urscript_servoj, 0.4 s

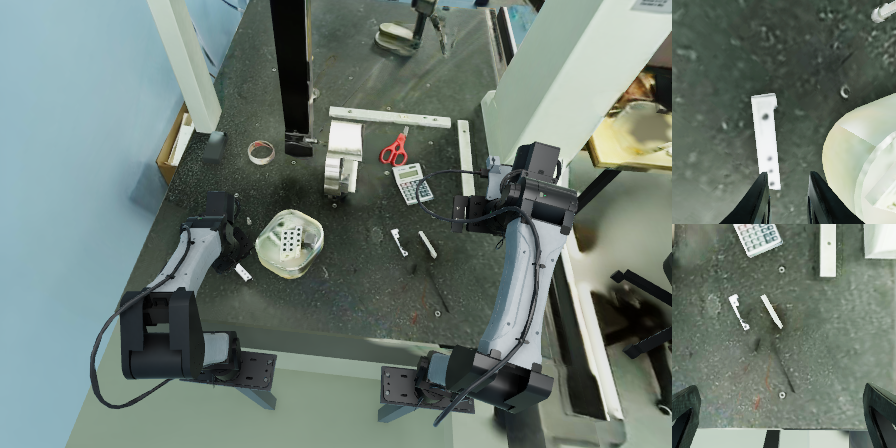R joints -13 77 97 -83 -7 -12, 278 -274 305, 46 2 -89, 1 -100 -2, 98. L joints 7 74 44 -46 0 -41, 250 258 75, 25 2 -97, 71 -68 17, 24. Camera -147 -13 932, 52 3 -85, 10 -99 2
servoj([-0.2238, 1.3523, 1.6912, -1.4520, -0.1208, -0.2074]) # right
rq_move(0) # right
servoj([0.1200, 1.2926, 0.7738, -0.7946, 0.0059, -0.7104]) # left
rq_move(192) # left

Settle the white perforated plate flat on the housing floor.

servoj([-0.0750, 1.3633, 0.9242, -0.8943, -0.0182, -0.6170]) # left
rq_move(193) # left
